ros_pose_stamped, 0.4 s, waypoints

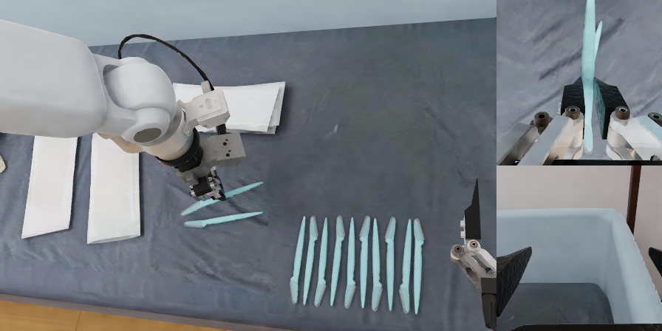R 373 -273 373, 100 3 3, 3 -100 -3, 97. L 472 157 78, -1 -1 -100, -91 -42 1, 10. Camera 149 -199 858, 41 34 -84, 16 -94 -30
right_pose: {position: {x: 0.3728, y: -0.2729, z: 0.3733}, orientation: {x: -0.697, y: 0.003, z: -0.717, w: 0.021}}
right_gripper: {position: 0.0974}
left_pose: {position: {x: 0.4716, y: 0.1565, z: 0.0782}, orientation: {x: 0.843, y: -0.537, z: 0.000, w: 0.007}}
left_gripper: {position: 0.0099}

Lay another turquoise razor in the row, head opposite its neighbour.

left_pose: {position: {x: 0.4588, y: 0.1343, z: 0.0999}, orientation: {x: 0.697, y: -0.717, z: 0.002, w: 0.011}}
left_gripper: {position: 0.0000}
